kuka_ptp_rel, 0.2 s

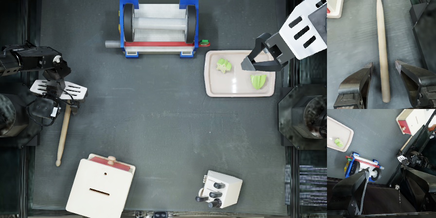R joints -38 -8 -24 30 110 -149, 99 -160 423, -28 37 -89, -51 72 46, 56. L joints 37 5 53 -29 65 155, 14 294 17, -63 10 -77, 16 99 0, 43. Camera -1 1 854, 3 -1 -100, 1 -100 1

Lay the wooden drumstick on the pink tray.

R: GRIP(56.6)
L: PTP_REL {A1 -0.03, A2 0.07, A3 0.06, A4 -0.05, A5 -0.12, A6 0.06}
L: GRIP(43.6)
